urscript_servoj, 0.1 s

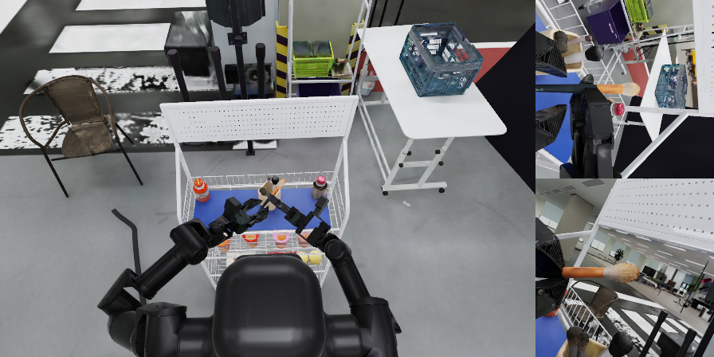R joints -5 -17 16 -99 -83 27 4, 545 -13 221, 71 71 0, 31 -31 -90, 8. L joints -22 45 -41 -120 51 33 6, 514 17 213, 65 -66 -37, -71 -70 0, 33. Camera -97 -11 1277, 57 1 -82, -2 -100 -2
servoj([-0.0842, -0.3023, 0.2850, -1.7245, -1.4508, 0.4752, 0.0749]) # right
rq_move(232) # right
servoj([-0.3757, 0.7927, -0.7069, -2.0957, 0.8950, 0.5782, 0.0967]) # left
rq_move(160) # left

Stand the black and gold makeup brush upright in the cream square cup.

servoj([-0.1006, -0.3678, 0.3708, -1.7451, -1.2738, 0.3613, 0.1431]) # right
rq_move(255) # right
servoj([-0.3596, 0.8565, -0.6656, -2.1653, 0.9505, 0.5971, 0.1142]) # left
rq_move(127) # left
